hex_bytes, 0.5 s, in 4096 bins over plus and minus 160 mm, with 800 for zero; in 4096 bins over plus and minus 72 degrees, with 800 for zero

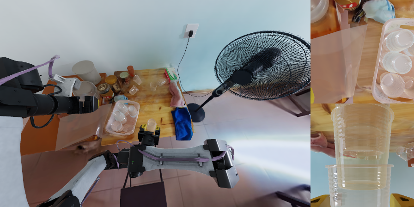R -7 504 114, 13 53 83, -99 4 14, 51. L -301 351 173, -2 89 46, 100 -1 6, 94. Camera 638, 3 89 46, 100 -3 0

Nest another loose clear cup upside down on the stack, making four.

88680784F7FE7FC7FD821800800800800800800014
